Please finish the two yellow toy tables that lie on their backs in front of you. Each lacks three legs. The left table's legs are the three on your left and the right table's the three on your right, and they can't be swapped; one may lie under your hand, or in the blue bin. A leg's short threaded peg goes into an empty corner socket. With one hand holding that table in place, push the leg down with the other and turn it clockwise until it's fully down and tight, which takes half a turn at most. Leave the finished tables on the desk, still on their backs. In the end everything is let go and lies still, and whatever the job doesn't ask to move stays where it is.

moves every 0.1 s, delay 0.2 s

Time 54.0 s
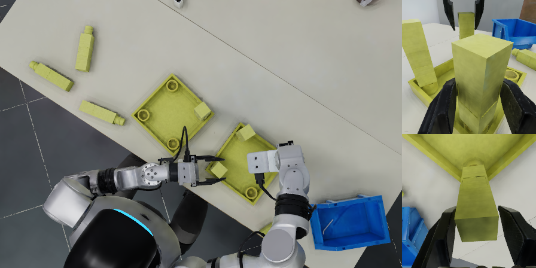C587 R552739246516599499488503599043e537672206 L516743240599510506506500400042e423737229

hold
R496474500500499500509
R492450500500499500509
R492460484502496505500
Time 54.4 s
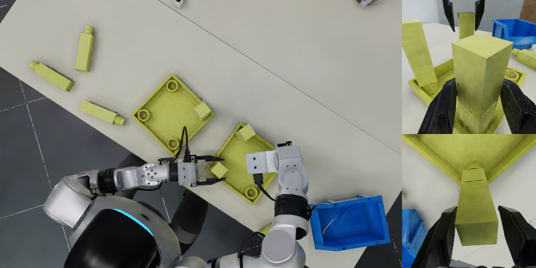C587 R552738246516599500488502599045e537671205 L516743240599510506506500400042e423737229

R494485468503492509500
R497500463504490510500
R497508464502487507500
R497514464501486505500
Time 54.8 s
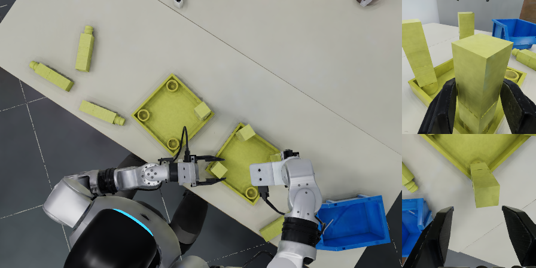C587 R551725240509599506485496599051e537666195 L516743240599510506506500400042e423737229

R497515467500487504500
R497520467498489503500
R496524467496489503500
R497527464494490503500
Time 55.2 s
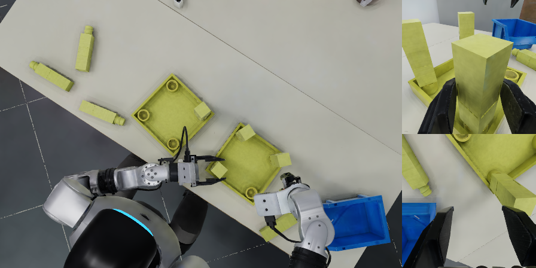C587 R551728228502599510473490596051e538668183 L516743240599510506506500400042e423737229

R497520473495492502500
R497520473495493502500
R496524470494493502500
R496527466492492502500
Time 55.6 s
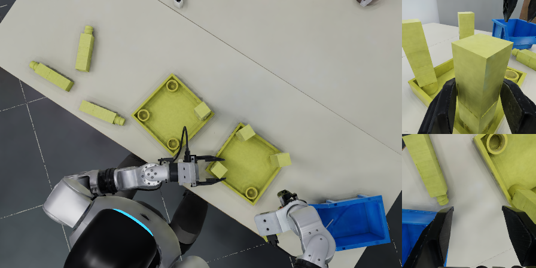C587 R551735218499600507464493593051e538671178 L516743240599510506506500400042e423737229

R496521473493493501500
R497518477495494501500
R496516478496495502500
R496516479497495502500
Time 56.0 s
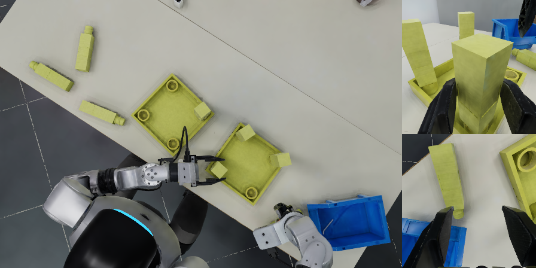C587 R551742209498600501458498591051e538672175 L516743240599510506506500400042e423737229

R496513482497495502500
R496512485497496502500
R497510486497497502500
R497509487497497501500
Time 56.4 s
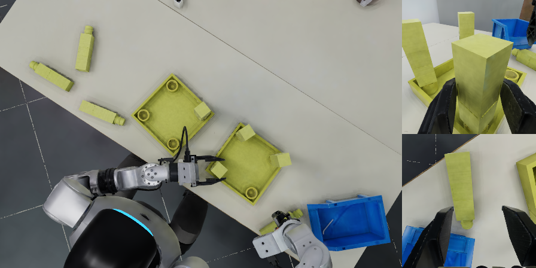C587 R551746204497600500453499588051e538673174 L516743240599510506506500400042e423737229

R497508488497497501500
R496509488497497502500
R496509488497498502500
R497507489497499501500
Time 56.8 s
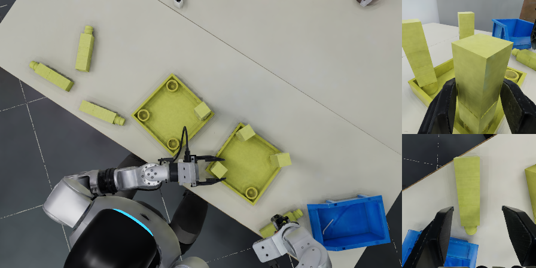C587 R551748201496600499450499587051e538674173 L516743240599510506506500400042e423737229

R497505492
R496504494
R496504495
R497504495
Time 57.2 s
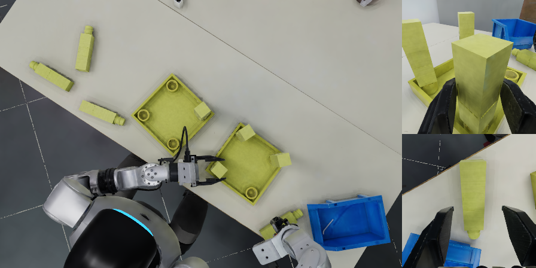C587 R551749200496600498449500586051e538674173 L516743240599510506506500400042e423737229

R497503495
R498502496
R498501497
R498501498
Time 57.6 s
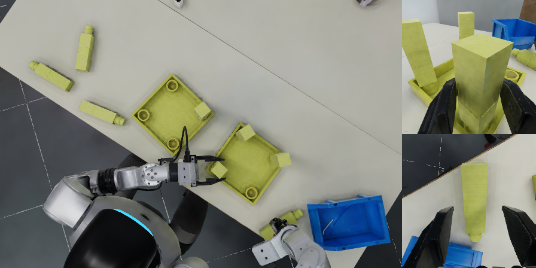C587 R550750199496600497450501586051e538674173 L516743240599510506506500400042e423737229

hold
hold
hold
hold
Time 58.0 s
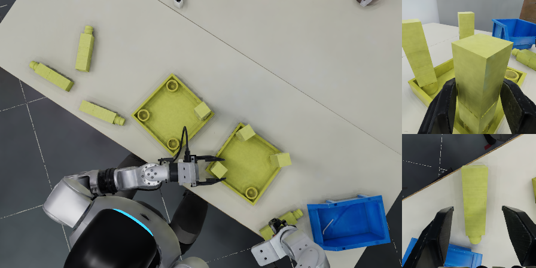C587 R550750199495600496449501586051e538674173 L516743240599510506506500400042e423737229

R500510500
R500519500501501500500
R500524500
R501523502
R501519501
R502515501
